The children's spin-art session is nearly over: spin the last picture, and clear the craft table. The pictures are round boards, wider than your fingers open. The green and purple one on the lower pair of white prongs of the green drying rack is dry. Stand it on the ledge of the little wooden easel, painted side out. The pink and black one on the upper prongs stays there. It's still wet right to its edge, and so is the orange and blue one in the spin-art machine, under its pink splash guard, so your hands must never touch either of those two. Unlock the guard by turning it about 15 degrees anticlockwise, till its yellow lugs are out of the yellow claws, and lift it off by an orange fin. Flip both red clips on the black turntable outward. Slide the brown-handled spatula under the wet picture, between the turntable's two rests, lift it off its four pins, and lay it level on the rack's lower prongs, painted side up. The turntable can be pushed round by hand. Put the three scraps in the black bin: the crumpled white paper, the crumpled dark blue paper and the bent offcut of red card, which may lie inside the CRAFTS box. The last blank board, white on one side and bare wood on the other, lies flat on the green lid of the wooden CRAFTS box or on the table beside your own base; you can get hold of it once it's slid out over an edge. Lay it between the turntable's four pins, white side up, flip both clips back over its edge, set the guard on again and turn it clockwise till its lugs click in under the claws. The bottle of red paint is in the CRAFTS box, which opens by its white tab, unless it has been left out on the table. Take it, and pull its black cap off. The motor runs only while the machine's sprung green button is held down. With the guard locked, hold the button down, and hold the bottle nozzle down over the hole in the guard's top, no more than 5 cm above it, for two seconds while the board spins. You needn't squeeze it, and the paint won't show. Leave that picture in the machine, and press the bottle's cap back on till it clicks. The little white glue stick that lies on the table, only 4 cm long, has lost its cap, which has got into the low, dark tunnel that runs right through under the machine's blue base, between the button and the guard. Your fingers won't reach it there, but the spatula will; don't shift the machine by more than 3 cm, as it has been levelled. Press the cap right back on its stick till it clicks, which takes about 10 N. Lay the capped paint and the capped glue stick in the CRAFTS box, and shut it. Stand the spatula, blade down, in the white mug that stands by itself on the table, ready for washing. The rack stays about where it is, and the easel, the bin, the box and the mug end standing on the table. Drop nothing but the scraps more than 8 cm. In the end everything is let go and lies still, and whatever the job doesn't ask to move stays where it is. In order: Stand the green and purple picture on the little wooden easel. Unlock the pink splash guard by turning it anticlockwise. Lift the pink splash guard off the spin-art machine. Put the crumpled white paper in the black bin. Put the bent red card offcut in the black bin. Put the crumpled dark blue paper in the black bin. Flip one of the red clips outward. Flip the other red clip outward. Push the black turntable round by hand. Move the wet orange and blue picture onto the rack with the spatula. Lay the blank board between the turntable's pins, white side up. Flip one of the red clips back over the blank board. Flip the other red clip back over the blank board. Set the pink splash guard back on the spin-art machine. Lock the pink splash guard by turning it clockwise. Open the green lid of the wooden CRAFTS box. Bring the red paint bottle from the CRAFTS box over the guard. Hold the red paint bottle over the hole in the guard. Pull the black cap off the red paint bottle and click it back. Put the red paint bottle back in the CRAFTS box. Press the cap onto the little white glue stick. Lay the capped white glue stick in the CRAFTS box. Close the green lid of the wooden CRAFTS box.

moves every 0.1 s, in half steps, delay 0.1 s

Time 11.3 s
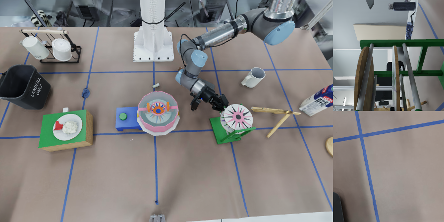C565 R276656344497599511401496512087 L587674330576501435500600501005

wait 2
L495502516
L485502557
L471500613
L460494666
L458482698
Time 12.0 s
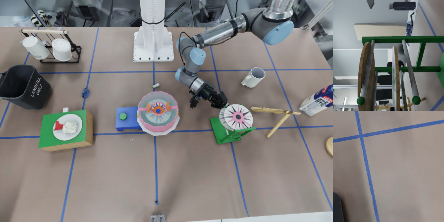C565 R276656344497599511401496512087 L585673338576500435500600500005

L462474700
L474470667
L482476617
L491484572
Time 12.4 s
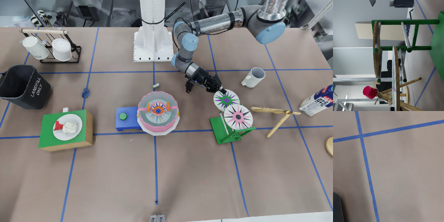C565 R276656344497599511401496512087 L581671358576501435500600501005

L496492538
L497496520
L500500510
L500500506
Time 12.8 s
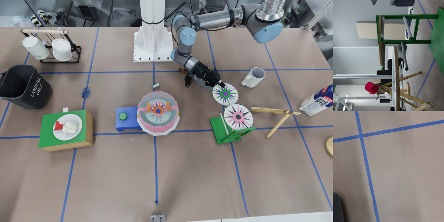C565 R276656344497599511401496512087 L580669364576500435500600500005

hold
hold
hold
hold
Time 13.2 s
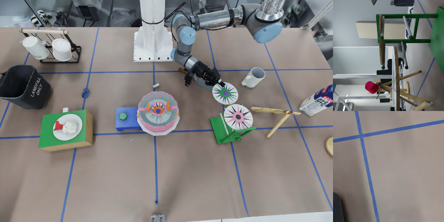C565 R276656344497599511401496512087 L580669365576501435500600501005

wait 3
L520498497496494506495
L566494501487476519495
L620492510476452539495
L657492522467432556495
L665496530463424566495
